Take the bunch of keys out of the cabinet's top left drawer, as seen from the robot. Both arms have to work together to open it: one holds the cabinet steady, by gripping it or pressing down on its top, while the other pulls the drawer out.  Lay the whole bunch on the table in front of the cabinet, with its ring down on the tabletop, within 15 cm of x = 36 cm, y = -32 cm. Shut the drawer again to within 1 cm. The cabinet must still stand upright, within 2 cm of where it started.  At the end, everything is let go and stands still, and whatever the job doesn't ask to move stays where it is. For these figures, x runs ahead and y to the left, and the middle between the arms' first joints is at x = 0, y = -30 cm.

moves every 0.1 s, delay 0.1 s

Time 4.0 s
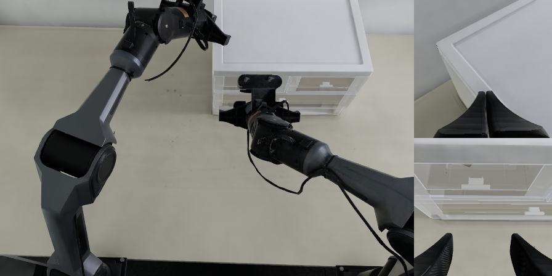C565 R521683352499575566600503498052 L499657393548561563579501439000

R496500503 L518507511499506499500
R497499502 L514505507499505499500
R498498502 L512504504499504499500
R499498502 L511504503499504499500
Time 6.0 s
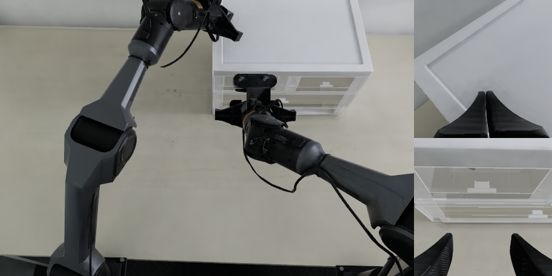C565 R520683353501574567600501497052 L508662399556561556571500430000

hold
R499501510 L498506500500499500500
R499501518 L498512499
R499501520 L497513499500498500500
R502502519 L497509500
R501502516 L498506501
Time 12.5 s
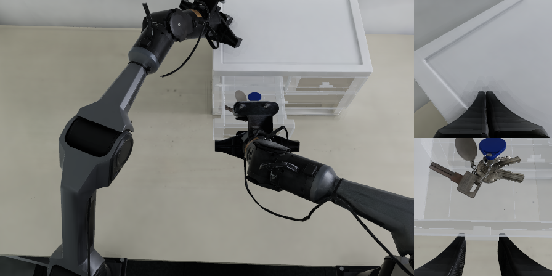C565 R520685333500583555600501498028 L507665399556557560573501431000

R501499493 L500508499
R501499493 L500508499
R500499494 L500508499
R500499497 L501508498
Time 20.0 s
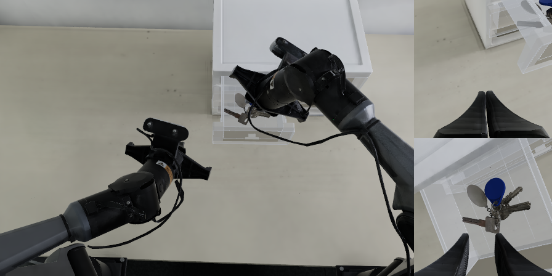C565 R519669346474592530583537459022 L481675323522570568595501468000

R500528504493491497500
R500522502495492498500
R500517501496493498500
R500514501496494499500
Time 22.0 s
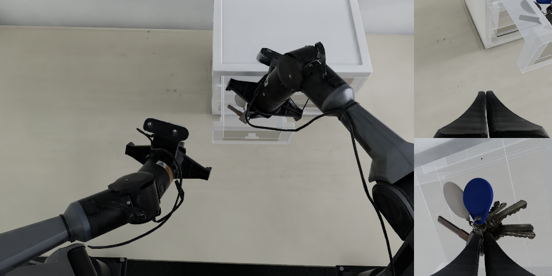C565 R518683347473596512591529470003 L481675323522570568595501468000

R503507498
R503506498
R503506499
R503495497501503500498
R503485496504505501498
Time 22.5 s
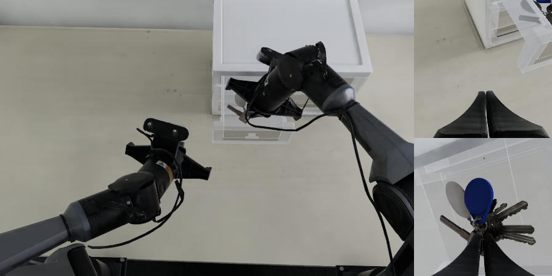C565 R518683347472595512590530470002 L481675323522570568595501468000

R504470494507507503498
R503457494511509504499
R501445495514509506499
R498438495516509508499
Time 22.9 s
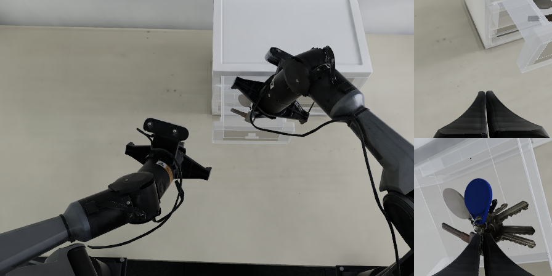C565 R521678345474595518588531463002 L481675323522570568595501468000

R497442497515508508499
R496449498514507507499
R495462500510504506499
R495471501508502506499
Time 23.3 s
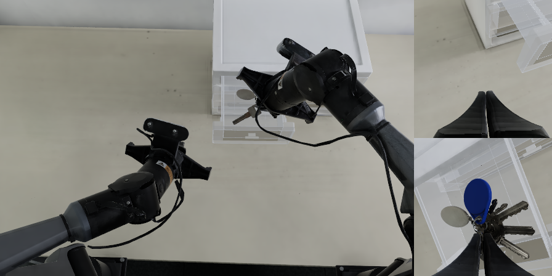C565 R522667344474592530583537459002 L481675323522570568595501468000

R494476502507500505499
R494478502506500504499
R494479502506500504499
R494479502506499505499
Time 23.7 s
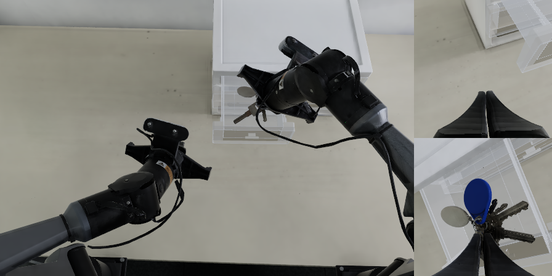C565 R522664344474591533582539458002 L481675323522570568595501468000

R495482501505499504499
R497487502504499503499
R497493501
R498498501
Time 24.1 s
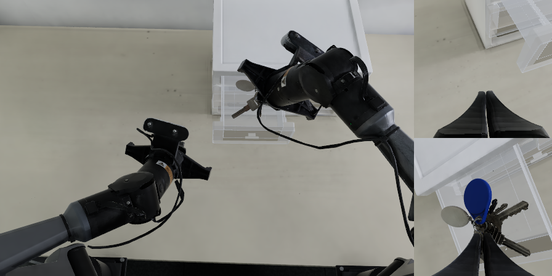C565 R521660344471589536581543460002 L481675323522570568595501468000

hold
hold
hold
hold
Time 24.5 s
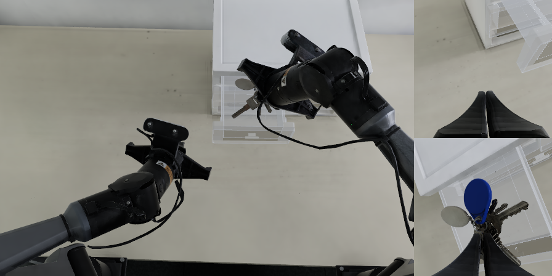C565 R521659344470588537581544461002 L481675323522570568595501468000

hold
hold
hold
hold
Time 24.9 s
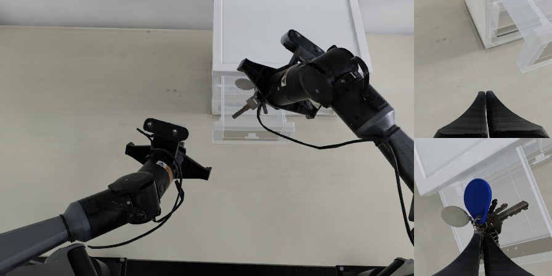C565 R521659344470588537581544461002 L481675323522570568595501468000

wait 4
R504500499 L510503501
R509500499500501499499 L519506501
R515500499 L531510503
R519501498500501498499 L537513504
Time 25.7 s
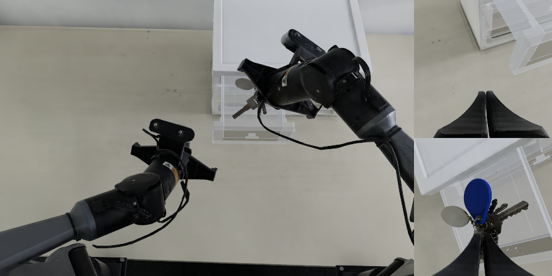C565 R521659344470588538581544462002 L486675322523570568594501467000

R519503499 L533512504
R522503498500502497499 L533513505
R525503498501502497499 L535514506
R525503498501502497499 L533513506
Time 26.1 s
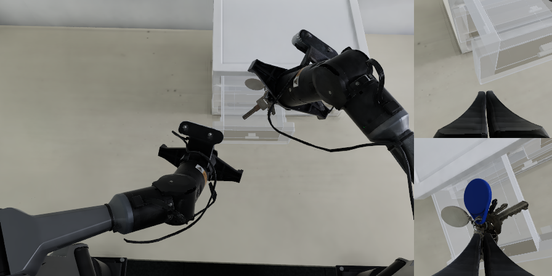C565 R526658344472588538582543462002 L497678323524570567594500466000

R528502499501502497499 L524511519
R531502499501502496499 L515508532
R527502499501501496499 L508506531
R526502498501501497499 L502505535
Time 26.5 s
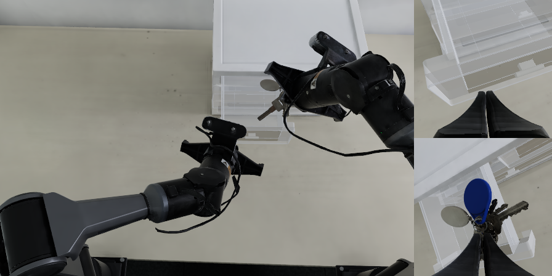C565 R533658343474588540582542461002 L507681327523570568595500467000

R528503498501501496499 L499504539
R525503498500502497499 L497504536
R522503498500502497499 L497504538
R521503498 L497504540
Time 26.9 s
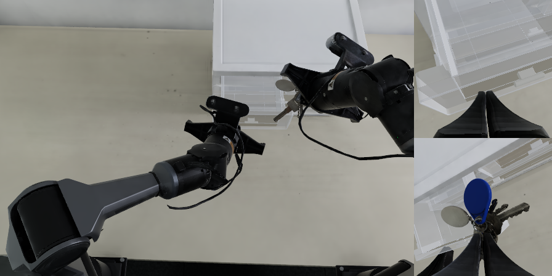C565 R541657343477588542583540461002 L508682340523569568594501467000

R518504498 L497504536
R515504498500501498499 L497505533
R512504497 L497505529
R511504497 L497505526
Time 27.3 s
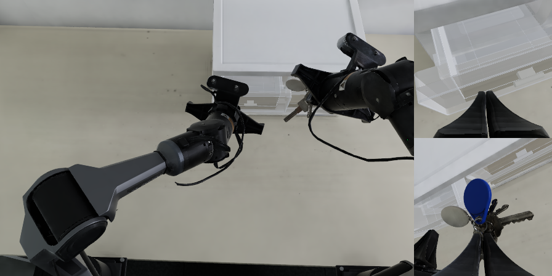C565 R546657342479588543584539461002 L509682351523570568594501467000

R508503498 L497505523
R506503499 L497505519
R504504499 L497504516
R503504499 L497505512
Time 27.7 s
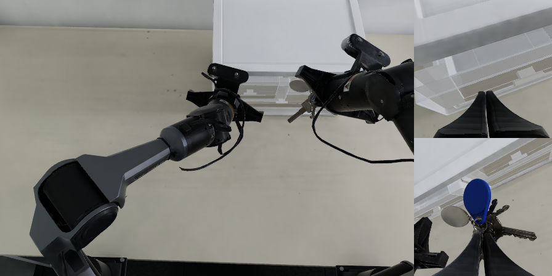C565 R548657342479588544584539462002 L509682358523570568594502467000

R503504499 L497505510
R503503499 L497505510
R503503499 L497504511
R502502499 L497504512
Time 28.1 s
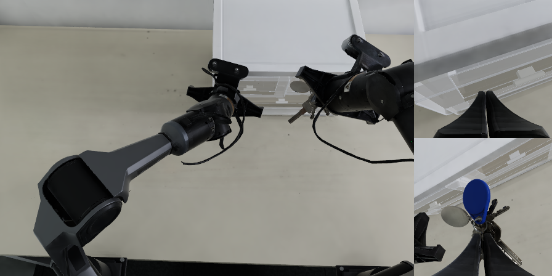C565 R548658342480588543584538461002 L509682360523570568594502467000

L497504511
L497504508
L497504505
L497504504
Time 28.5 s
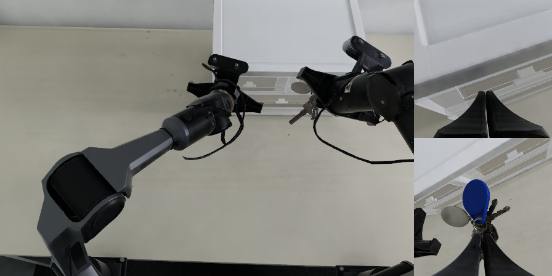C565 R549658342480588543584538460002 L509682362523570568594502467000

L497504503
L497504503
L498503502
L498502502
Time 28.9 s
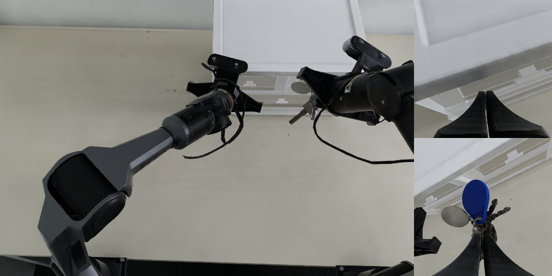C565 R549658342480588543584538460002 L509683363523570567594501467000

L498501501
hold
hold
R494509500499500500508 L490496493500499500508
R489517500 L482492485
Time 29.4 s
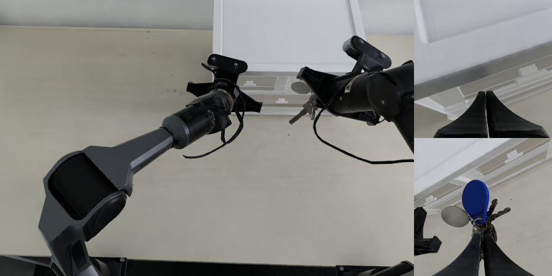C565 R549658342480588543584538460002 L508683363522571567595501467000

R484528500 L472486478
R480534500 L470480475
R480537501498500500500 L470478475501501499500
R480537502 L469478477502502498540
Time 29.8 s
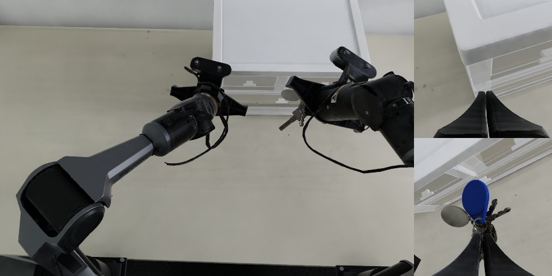C565 R545664341479588543583539461002 L500681359521571567595502469000

R480537502499500500500 L469478478502502497540
R479537501499501500500 L468477479502502497540
R484528501 L477482484502502497540
R484528501 L478483482502502497540
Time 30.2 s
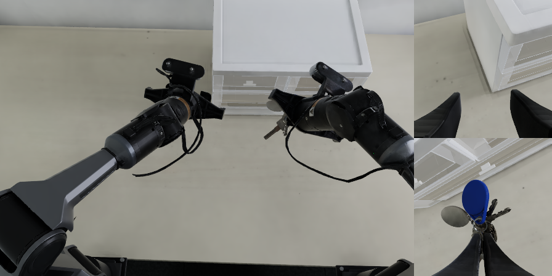C565 R538677341478588541582540459002 L487673353522569569595500469052

R483529502499500500500 L476483479503502497538
R480534502 L470481477504502497522
R484528501 L478485481503501498509
R483528501 L479486479504502498500
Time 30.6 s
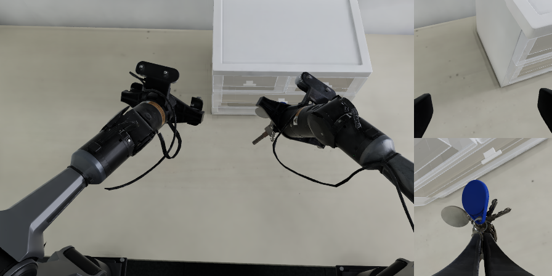C565 R533686342477589540582540458002 L477667349524566571595499469097

R481530502499499500500 L476486475506501497500
R479534502 L472485471507502497500
R483529501 L479488477506502498500
R483529500 L481489476507502498500
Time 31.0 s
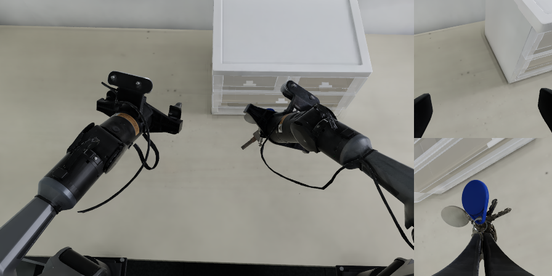C565 R528694343476589540581541458002 L468663343525562574595498469098

R481530500499500500500 L479490473508501498500
R479534501 L475489469510500498500
R481535500 L478491470510501499500
R483533500 L482493473510501499500
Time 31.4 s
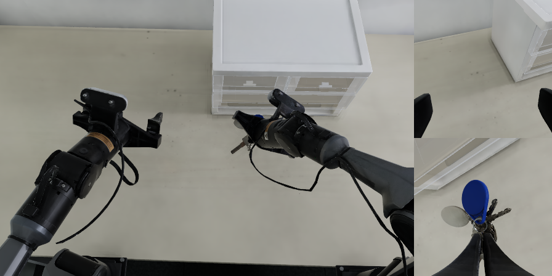C565 R522704343476589539581541458002 L458659334526554580595500469098

R487530501 L492496482506501499500
R490528501499499499500 L499498490503501499500
R494520500 L502499496
R496518500 L503500497
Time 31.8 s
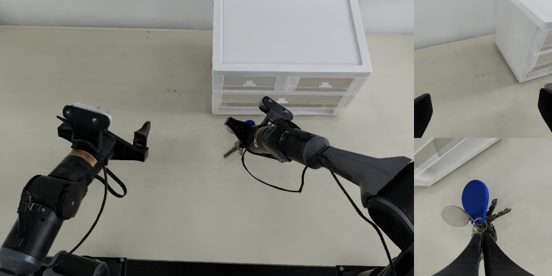C565 R518713344476589539581541457002 L454658330526549583595501469098

R498517500 L503500497
R498518500 L503500497
R499515499 L503500497
R500513499 L503500498
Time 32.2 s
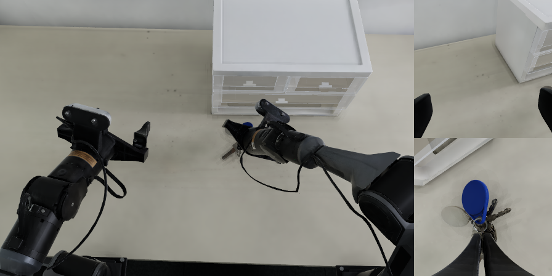C565 R517717345476589539581541458002 L454658329526549583595501469098

R500513499 L502500499
R500514499
R501514499
R502517498
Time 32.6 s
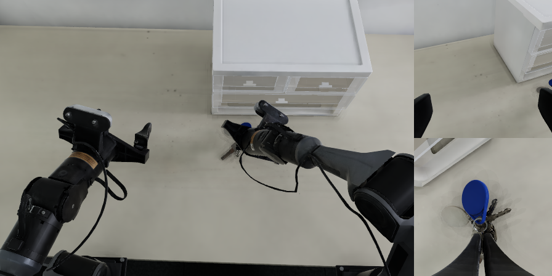C565 R516718346474588540580543458002 L455658329527549583595500469098

R504516496498499497500
R505516495497499496500
R506515494497499496500
R506515493497499495500
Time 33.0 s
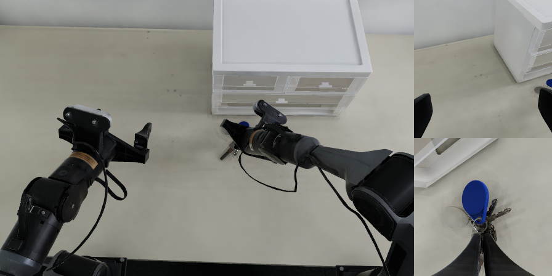C565 R515719347473587541579545459002 L455658329527549583595500469098

R506515493497499495500
R506515493497499495500
R507513494497499496500
R506510495497499496500
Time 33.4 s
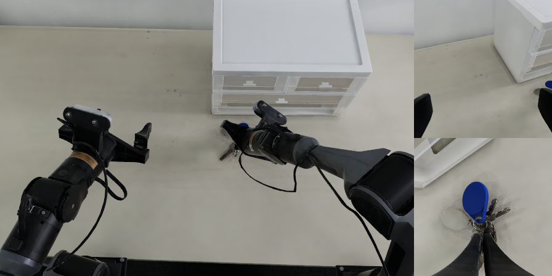C565 R516720347474588541580543458002 L455658329527549583595501469098

R504505496498499497500
R502502498
R501501499
hold
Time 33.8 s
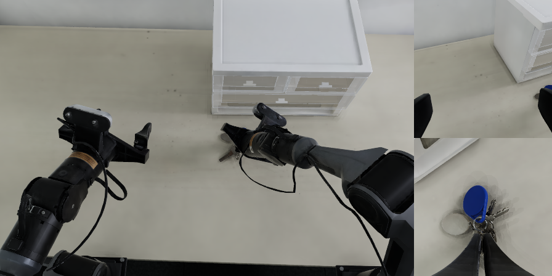C565 R516722346475589539581541459002 L455658329527549583595501469098

hold
hold
R500500500500501500519
R500500500500501500519
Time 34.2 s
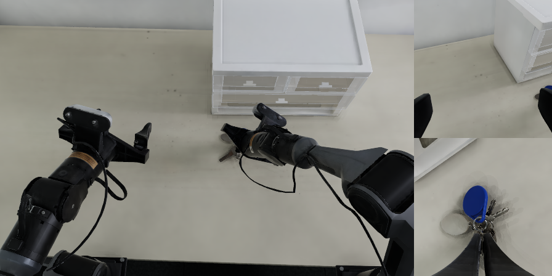C565 R517723345476589538582540458006 L455658329527549583595501469098

R498497502501501502510
R494493504503500503500
R494493504503500503500
R495493503502500503500
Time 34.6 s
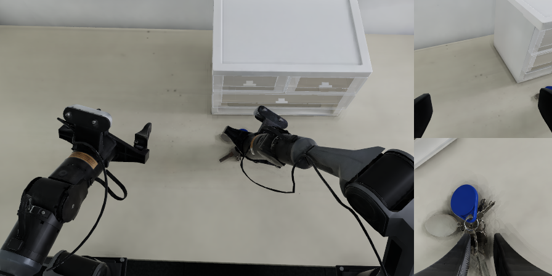C565 R519724344479590537582537457020 L455658329527549583595501469098

R497485500502500503500
R499477497
R502468492501500501540
R504465488499500500540
